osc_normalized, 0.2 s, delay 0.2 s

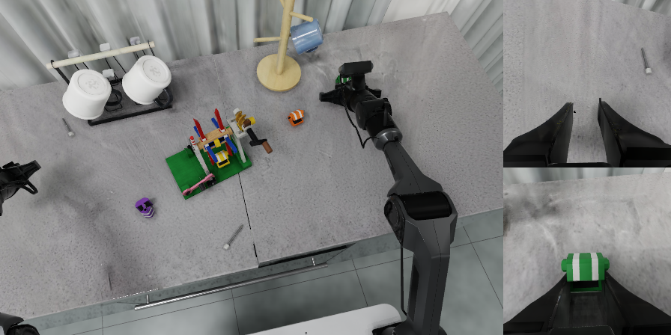R 651 -365 10, 79 -8 -61, -11 -99 0, 29. L 510 471 106, 61 27 -74, 40 -91 0, 25. Camera 141 -2 759, 39 -7 -92, -20 -98 -1

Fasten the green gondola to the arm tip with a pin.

[-0.010, 0.006, 0.091, 0.000, 0.000, 0.000, 1.00, 0.104, -0.119, 0.005, 0.025, -0.075, 0.003, 0.49]
